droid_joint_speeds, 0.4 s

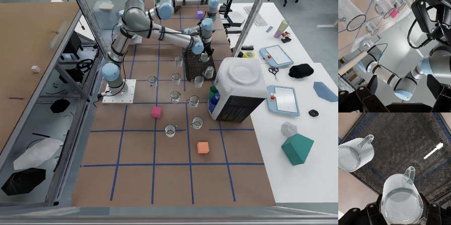R joints 98 -55 78 -126 -81 139, 726 -90 140, 16 20 -97, -76 65 1, 65. L joints -91 -158 -20 -181 39 39, 614 20 259, -64 -77 0, 59 -49 64, 87. Camera 432 -1123 1004, -2 48 -88, 100 0 -2

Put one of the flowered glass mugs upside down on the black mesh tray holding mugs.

[0.06, 0.26, -0.43, 0.40, -0.20, 0.49, 0.71, 0.00, 0.00, 0.00, 0.00, 0.00, 0.00, 0.00]
